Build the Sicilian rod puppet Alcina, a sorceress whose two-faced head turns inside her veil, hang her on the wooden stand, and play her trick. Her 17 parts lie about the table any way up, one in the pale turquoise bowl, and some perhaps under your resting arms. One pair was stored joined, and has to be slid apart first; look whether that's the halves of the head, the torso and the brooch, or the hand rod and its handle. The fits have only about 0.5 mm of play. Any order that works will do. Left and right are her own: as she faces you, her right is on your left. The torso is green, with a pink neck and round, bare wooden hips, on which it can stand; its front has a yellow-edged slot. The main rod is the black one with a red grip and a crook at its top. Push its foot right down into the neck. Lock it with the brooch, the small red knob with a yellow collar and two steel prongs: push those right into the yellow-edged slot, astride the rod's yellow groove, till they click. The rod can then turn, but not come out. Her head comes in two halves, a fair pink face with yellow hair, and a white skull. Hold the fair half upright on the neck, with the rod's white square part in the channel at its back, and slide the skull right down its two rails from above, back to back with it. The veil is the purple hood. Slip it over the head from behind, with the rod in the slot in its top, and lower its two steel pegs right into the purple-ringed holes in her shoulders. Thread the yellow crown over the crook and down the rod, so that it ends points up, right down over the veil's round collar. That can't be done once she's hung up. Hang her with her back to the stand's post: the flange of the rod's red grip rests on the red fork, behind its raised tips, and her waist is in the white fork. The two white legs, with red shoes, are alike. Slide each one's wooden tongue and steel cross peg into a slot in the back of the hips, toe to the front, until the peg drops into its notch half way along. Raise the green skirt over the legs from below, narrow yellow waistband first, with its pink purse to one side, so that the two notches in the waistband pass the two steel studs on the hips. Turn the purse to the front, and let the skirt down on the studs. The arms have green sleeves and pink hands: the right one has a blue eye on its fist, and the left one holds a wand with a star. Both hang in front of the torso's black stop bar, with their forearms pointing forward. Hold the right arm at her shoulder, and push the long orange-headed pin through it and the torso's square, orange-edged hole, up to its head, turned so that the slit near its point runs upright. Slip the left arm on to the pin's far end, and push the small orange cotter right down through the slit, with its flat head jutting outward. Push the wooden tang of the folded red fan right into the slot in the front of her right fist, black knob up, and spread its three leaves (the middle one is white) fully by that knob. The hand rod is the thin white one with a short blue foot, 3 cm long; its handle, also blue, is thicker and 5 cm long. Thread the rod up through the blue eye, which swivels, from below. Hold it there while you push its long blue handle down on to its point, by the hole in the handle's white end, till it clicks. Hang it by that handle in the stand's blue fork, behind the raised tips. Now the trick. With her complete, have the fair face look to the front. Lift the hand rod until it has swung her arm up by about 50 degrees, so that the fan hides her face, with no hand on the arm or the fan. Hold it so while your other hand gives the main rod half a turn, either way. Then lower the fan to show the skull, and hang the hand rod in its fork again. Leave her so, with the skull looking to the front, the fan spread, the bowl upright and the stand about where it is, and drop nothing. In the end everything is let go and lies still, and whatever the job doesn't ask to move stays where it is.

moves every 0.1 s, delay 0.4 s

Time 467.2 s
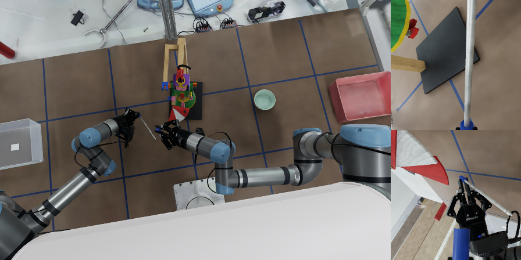C579 R453749298417540538480541411018 L420797325545574550469565431014

R548480541484516497490 L548486498482457454490
R533486526490511498490 L549485498483457454490
R520492514495506499490 L550484498484461458490
R511496508498503500490 L551484498486465462490
R506498504 L538488498490475473490
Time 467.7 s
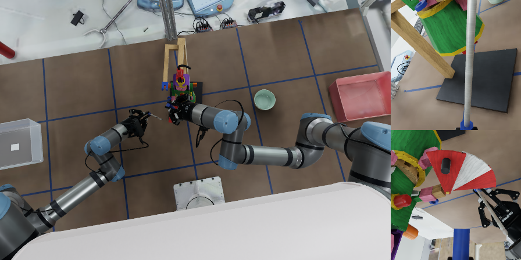C579 R467739322430561536457504410018 L436793325552560561537548421014

R504499503 L527492499493484483490
R502499502 L515495499496491490490
L508498499498495495490
L505499499499498498490
L503500499
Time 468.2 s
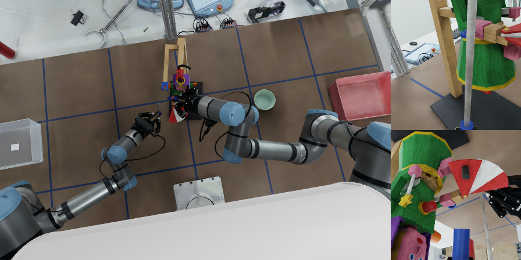C579 R473736327433565537451499413018 L449789325549550571576515437014

L502500499
hold
hold
hold
hold
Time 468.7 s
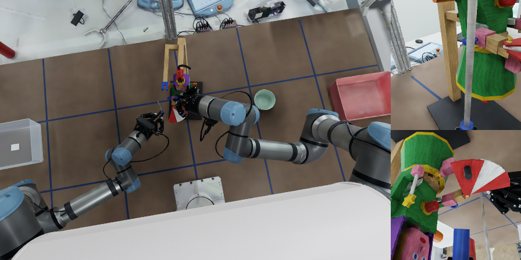C579 R474736327433564538450499413018 L452788325547549574582506443013

L504511503
L508522506500500499490
L514541512501500498490
L518556517502500497490
L519570518503501497490
L520579518503501497490
L515578521501501499490
L510573524500501501490
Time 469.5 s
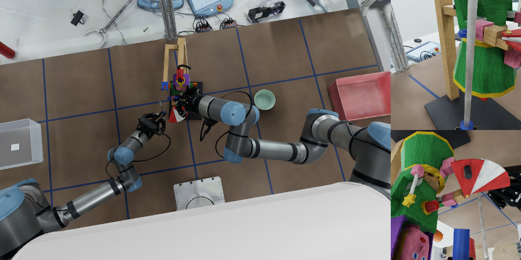C579 R474736327433564538450499413018 L454791325547549574582506443013

L506560525499500502490
L504548525498500503490
L502526521
L501507515
L500499510
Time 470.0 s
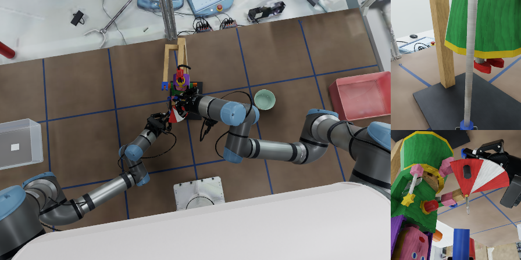C579 R474736327433564538451499413018 L460814332549546574582506442013

L499496506
L499496504
L499497503
L499498502
L499499502
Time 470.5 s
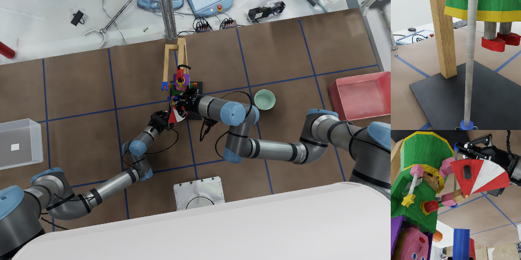C579 R474736327433564538450499413018 L461822337548548573581507442013

L499499501
hold
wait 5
L499501500
L499500500
L499499500
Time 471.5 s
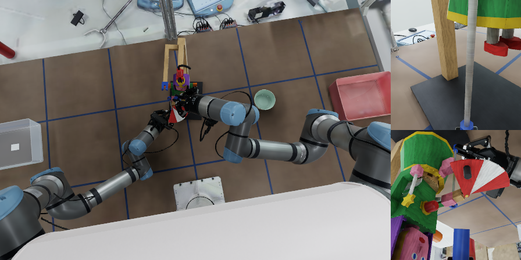C579 R474736327433564538450499413018 L461821337548548573582507442013

L499497500
L500496500
L500496500
L500496500
L500496500
L501497500
L501497500
L501497500
L500498500
L500497500
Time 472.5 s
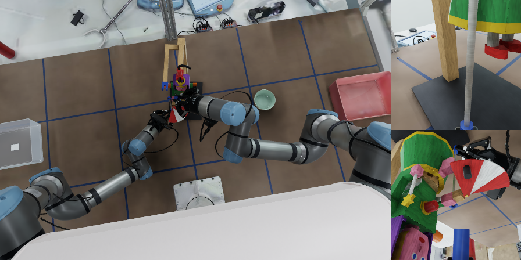C579 R474736327433564538450499413018 L461820337548548573582507442013

L500497500
L500497500
L500497500
L500497500
L501497500
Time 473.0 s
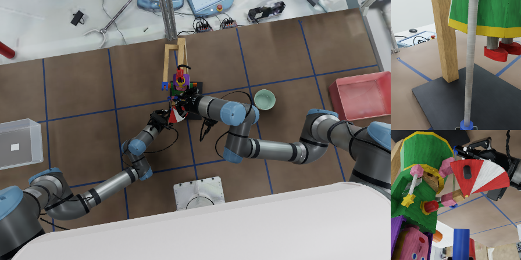C579 R474736327433564538450499413018 L461819337548548573582507442013

L501497500
L501497500
L500497500
L500497500
L500497500
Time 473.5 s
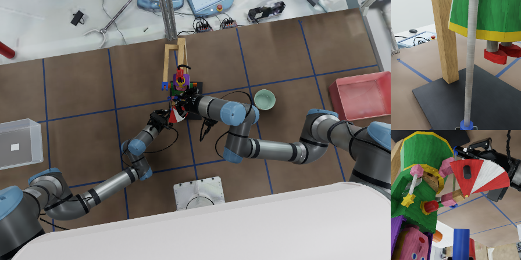C579 R474736327433564538450499413018 L461818337548548573582507442013

L500497500
L501497500
L501497500
L501497500
L500497500
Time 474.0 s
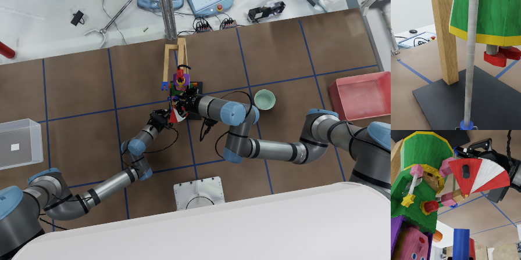C579 R474736327433564538450499413018 L461818337548548573581507442013

L500497500
L500496500
L500496500
L500497500
L500497500
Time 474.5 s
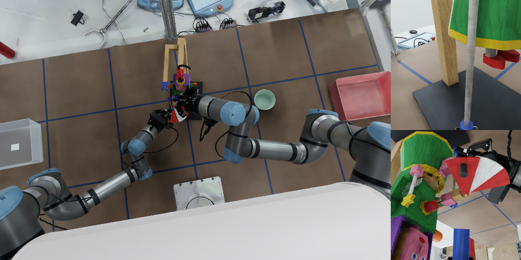C579 R474736327433564538450499413018 L461817337548548573581507442013

L501497500
L501497500
L501497500
L500497500
L500497500
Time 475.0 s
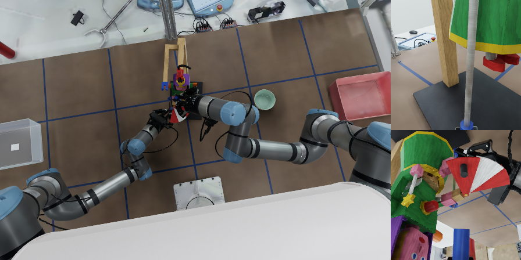C579 R474736327433564538450499413018 L461816337548548573581507442013

L500497500
L500497500
L500497500
L500498500
hold
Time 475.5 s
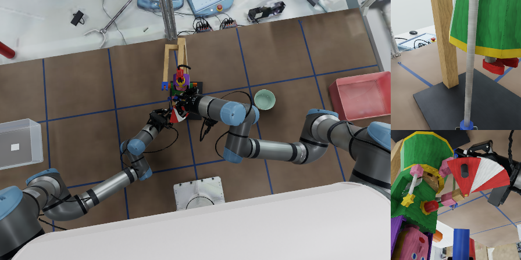C579 R474736327433564538450499413018 L461815337548548573581507442013

hold
hold
hold
hold
hold
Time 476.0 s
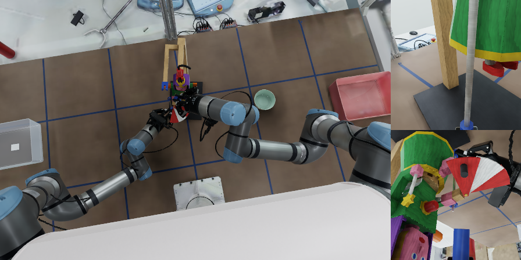C579 R474736327433564538450499413018 L461814337548548573581507442013

hold
L501495500499507500490
L501490500499513500490
L501482500499523500490
L501476499498531500490
L501470499498528500490
L501464498499522500490
L502459498500514500490
L503456498500508500490
L502456498500504500490
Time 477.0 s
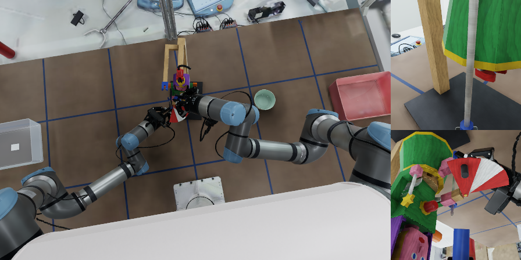C579 R474736327433564538450499413018 L461811337557549566574506433014

L502456498
L502456502505501500490
L502456506511501500490
L502456508516500500490
L501456509520500500490
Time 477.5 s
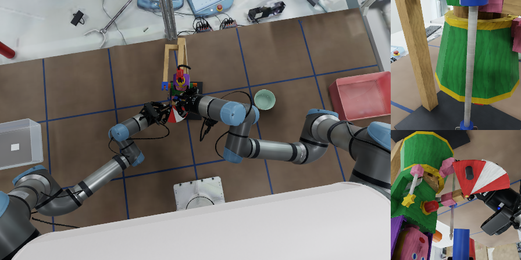C579 R474736327433564538450499413018 L462800337568550554560505420014

L502456505516499499490
L502457499512499499490
L503462495507499499490
L502467494504499500490
L502474494
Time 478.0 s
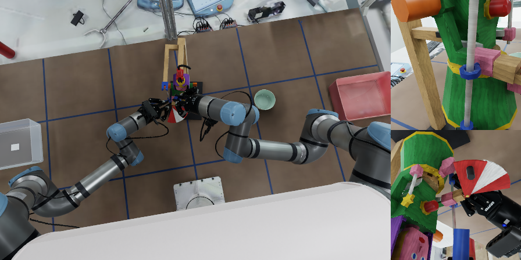C579 R474736327433564538450499413018 L462785339568544559559514421014

L502479494
L501485496
L501491498
L500495499
L500497500
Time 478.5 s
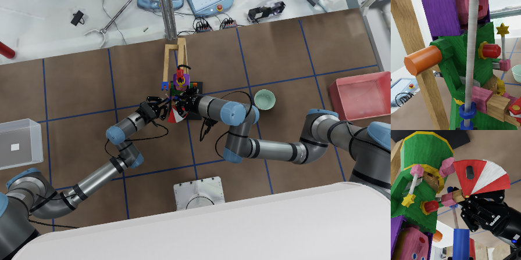C579 R474736327433564538450499413018 L463774338568538563560520423014

hold
hold
hold
hold
hold
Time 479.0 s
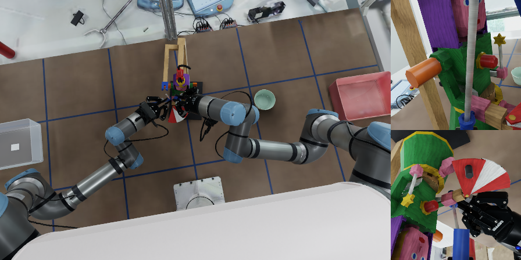C579 R474736327433564538450499413018 L463772337568538563560520423014

R500492489502500502490
R500485479505500503490
R497468463511500507490
R494453451516501511490
R490437449521503516490
R487424451525505519490
R483419470527508523490
R480417489527511525490
R481431516524514525490
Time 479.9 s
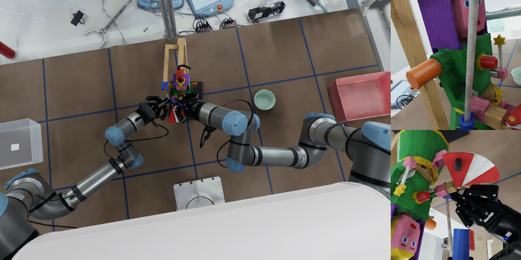C579 R473730320430558543450504413018 L463771337568538563560520423014

R481448537521516523490
R487476541515515519490
R493497539511513515490
R497511530507509510490
R499519521504506506490
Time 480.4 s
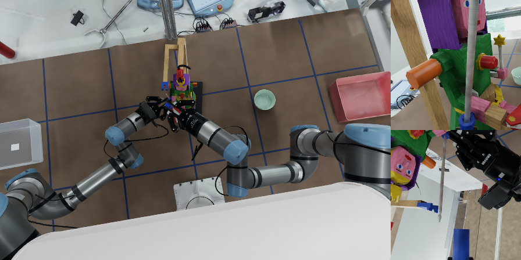C579 R468707314425526561441514421018 L463771337568538563560520423014

R499517512502503503490
R499513507
R500509504
R500505502
R500503501
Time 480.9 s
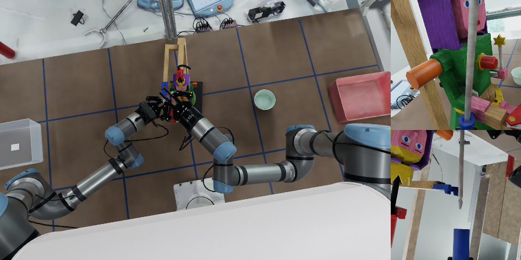C579 R465705324431508572430513430018 L463771337568538563560520423014

R500502501
hold
hold
hold
hold
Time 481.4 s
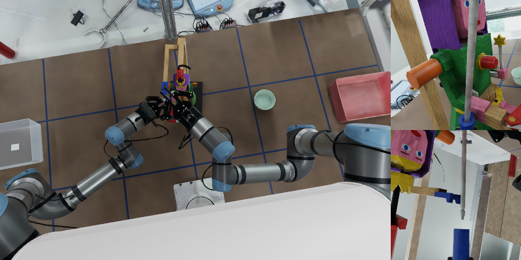C579 R465707325431507572429513431018 L463771337568538563560520423014

hold
R499501500
R499502500
R499503500
R500503500
R500503500
R500503500
R500503500
R500503500
R500503500
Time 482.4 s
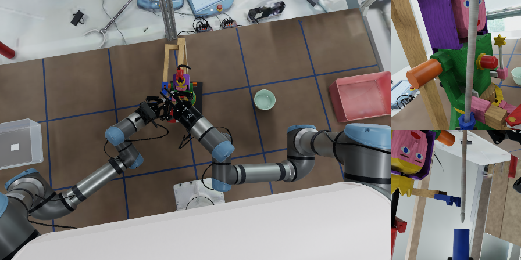C579 R465708325431507572429513431018 L463771337568538563560520423014

R500503500
R499504500
R499504500
R499504500
R500504501
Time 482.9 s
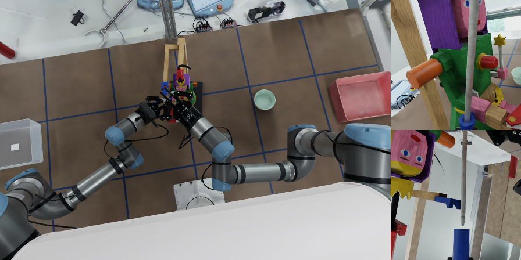C579 R465709325431507572429513431018 L463771337568538563560520423013

R500503500
R500503500
R500504501
R500504501
R500504501
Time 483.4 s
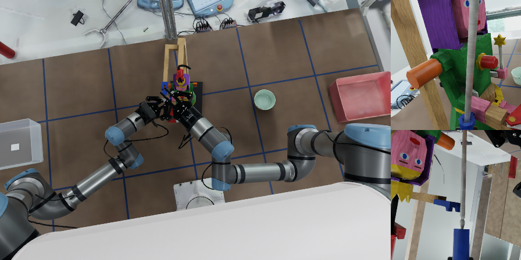C579 R465710326431507572429513431018 L463771337568538563560520423013

R500504501
R500504501
R500504501
R500504501
R499504501
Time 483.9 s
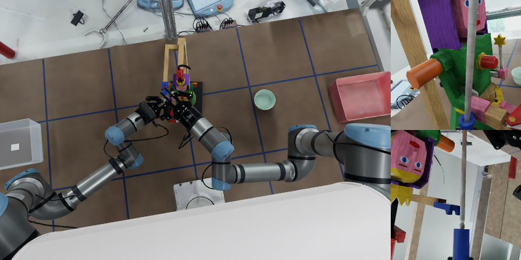C579 R465711326431507572429513431018 L463771337568538563560520423013

R500503500
R500503500
R500503500
R500503500
R500503500
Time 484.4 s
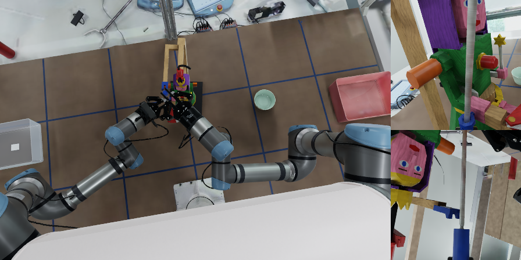C579 R465712326431507572429513431018 L463771337568538563560520423013

R500503500
R499504501
R499504501
R499504501
R500504501
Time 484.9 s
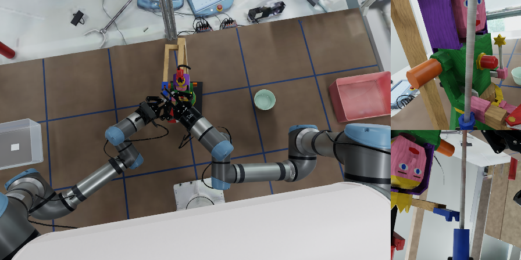C579 R465713326431507572429513431018 L463771337568538563560520423013

R500503500
R500504500
R500504500
R500504501
R500505501
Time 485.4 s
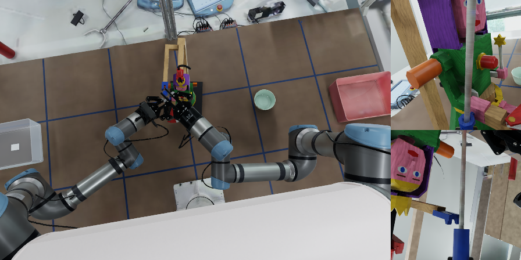C579 R465714327431507572429513431018 L463771337568538563560520423013

R500504501
R500504501
R500504500
R500503500
R500502500
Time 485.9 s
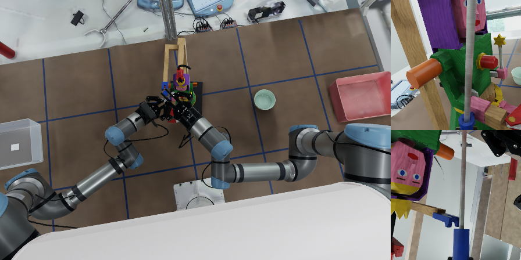C579 R465715327431507572429513431018 L463771337568538563560520423013

hold
hold
hold
hold
hold
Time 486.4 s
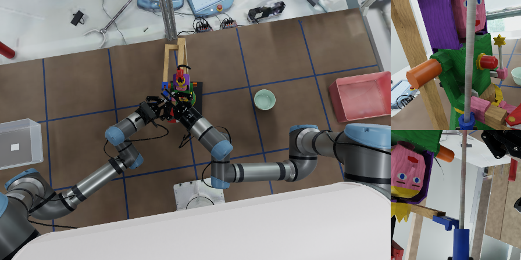C579 R465716327431507572429513431018 L463771337568538563560520423013

hold
hold
L500500500500500499515
L500500500500500499515
L500500500500500499515
L500500500500500500515
L500500500499500500514
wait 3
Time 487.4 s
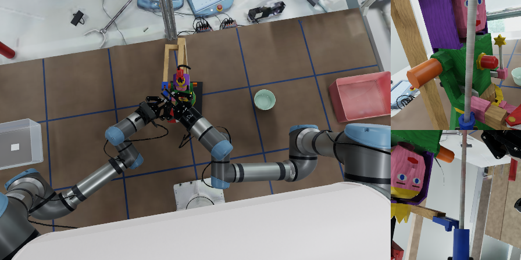C579 R465716327431507572429513431018 L463771337568538563560520423021

hold
hold
hold
hold
L495496495
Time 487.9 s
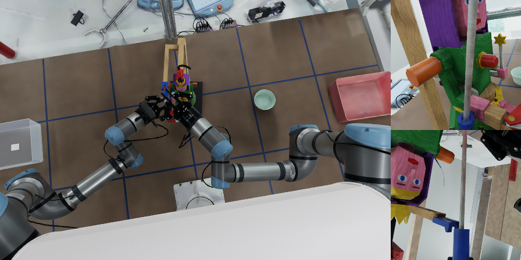C579 R465716327431507572429513431018 L463772337568538563560519423028

L490493490
L480489481
L471485473
L475488477
L481491483
L488496490
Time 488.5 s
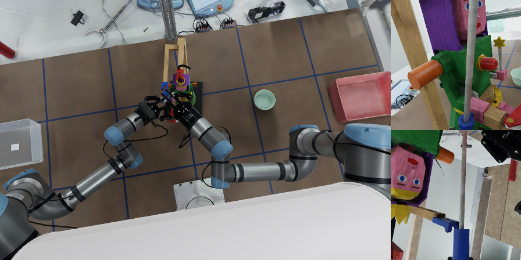C579 R465716327431507572429513431018 L462770336568538563560519423028

L494499495
L497500497
L498501499
hold
hold
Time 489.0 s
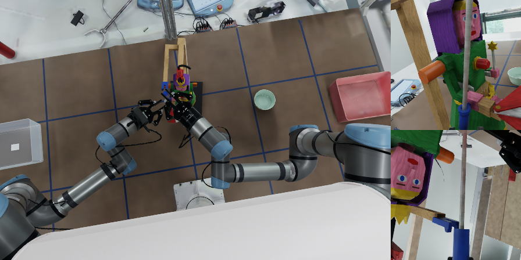C579 R465716327431507572429513431018 L456767331568538563560519423028

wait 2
R499499500
R499498501
R498498501499500499490
R498498501
R498497502498500499490
R498497502
R498497502498501499490
